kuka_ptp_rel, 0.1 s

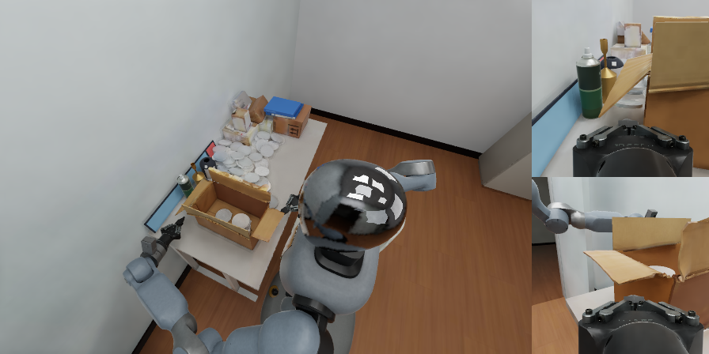R joints -137 48 64 122 39 24 -48, 212 -214 144, 56 79 -26, 82 -58 1, 0. L joints 12 -68 10 -55 -22 7 66, 624 -32 114, 14 -92 -37, -99 -15 0, 0. Camera 78 240 1071, 24 -55 -80, -92 -40 0

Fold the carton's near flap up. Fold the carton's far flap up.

R: PTP_REL {A1 0.09, A2 0.17, A3 -0.49, A4 0.63, A5 -0.67, A6 -0.30, A7 0.64}
L: PTP_REL {A1 -0.65, A2 -0.68, A3 0.37, A4 0.73, A5 0.31, A6 0.16, A7 0.09}
